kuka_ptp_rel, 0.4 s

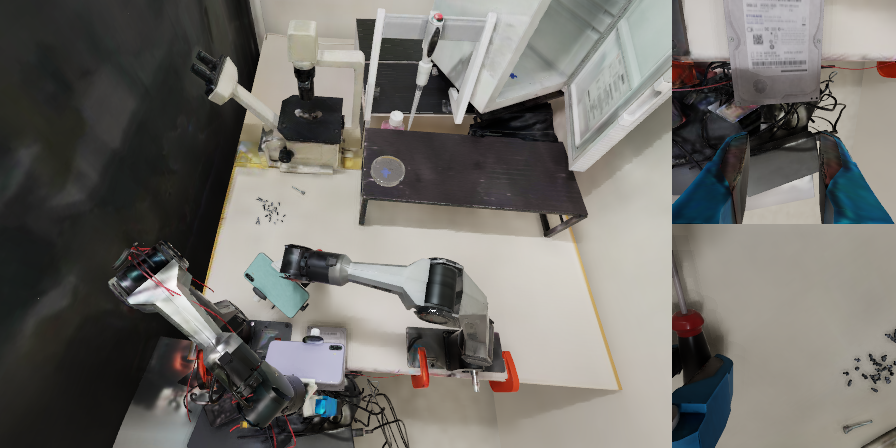R joints 77 116 -96 -17 66 77, 193 117 37, 32 8 -94, 55 79 26, 29. L joints -127 72 -53 13 66 5, -146 64 72, 1 -22 -98, -2 -97 22, 64. Camera -124 40 899, 46 1 -89, 5 -100 2

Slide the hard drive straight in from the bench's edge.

R: PTP_REL {A1 1.48, A2 -5.62, A3 3.36, A4 -0.19, A5 -0.43, A6 0.61}
R: GRIP(0.0)
L: GRIP(63.9)
